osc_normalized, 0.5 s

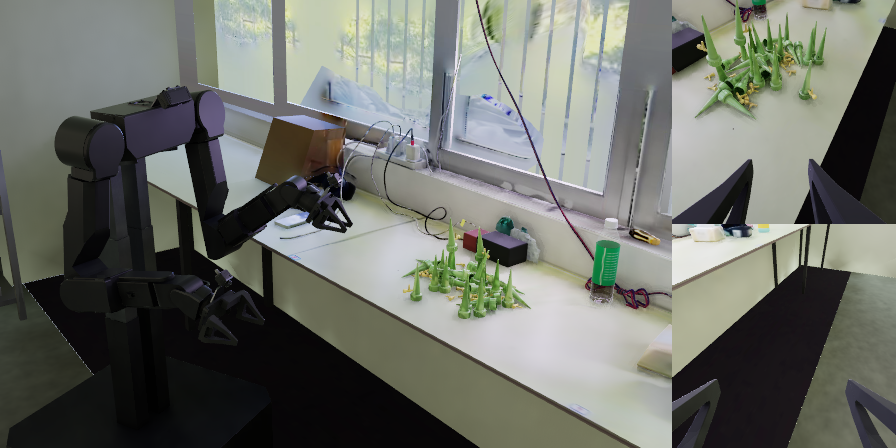R 560 -229 47, 94 0 -34, 0 -100 -2, 99. L 577 207 152, 85 12 -51, 14 -99 1, 43. Base. Camera 1424 -1422 829, -44 83 -34, 88 47 0

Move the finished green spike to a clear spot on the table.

[0.000, 0.000, 0.000, 0.000, 0.000, 0.000, -0.98, 0.000, 0.000, 0.000, 0.000, 0.000, 0.000, 0.13, 0.149, -0.030, -0.028]
